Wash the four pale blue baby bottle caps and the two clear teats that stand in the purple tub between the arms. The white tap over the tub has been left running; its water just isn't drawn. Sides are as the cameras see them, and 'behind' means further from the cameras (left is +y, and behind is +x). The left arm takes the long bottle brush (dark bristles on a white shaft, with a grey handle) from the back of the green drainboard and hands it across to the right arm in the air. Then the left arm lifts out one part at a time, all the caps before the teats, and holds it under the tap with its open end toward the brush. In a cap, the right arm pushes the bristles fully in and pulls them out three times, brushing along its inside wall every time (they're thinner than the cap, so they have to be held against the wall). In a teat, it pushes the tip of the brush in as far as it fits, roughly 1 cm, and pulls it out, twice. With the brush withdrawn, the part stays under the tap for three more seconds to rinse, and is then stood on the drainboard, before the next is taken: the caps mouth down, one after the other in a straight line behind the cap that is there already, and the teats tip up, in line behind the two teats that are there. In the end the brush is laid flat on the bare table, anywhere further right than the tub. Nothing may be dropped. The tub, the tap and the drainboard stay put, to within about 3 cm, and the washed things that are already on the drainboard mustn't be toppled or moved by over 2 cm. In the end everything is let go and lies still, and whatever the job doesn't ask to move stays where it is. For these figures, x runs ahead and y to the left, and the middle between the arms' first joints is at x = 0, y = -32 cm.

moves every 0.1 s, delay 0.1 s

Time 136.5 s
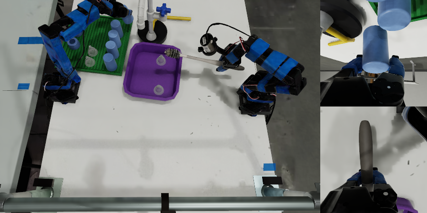C571 R552655341483597517513485598010 L470646400541573554583493445038

L484513514492500512490
L485513507491500510490
L489514500492501508490
L491515495493501506490
L495514497497501503490
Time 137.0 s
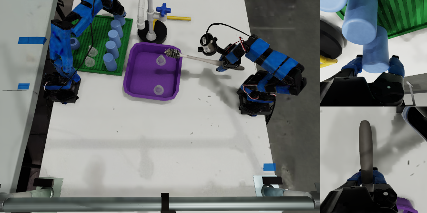C571 R552655341483597517513485598010 L465653403528586543584499446038

L498513501500501501490
L499510502
L498508501
L498505500500500501516
L498502500500500501516
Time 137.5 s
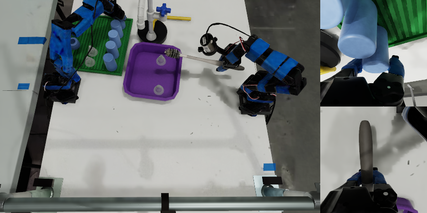C571 R552655341483597517513485598010 L465657403528586542584499446038

L498502500500500501514
L498501501
L498501501
L498500501
hold
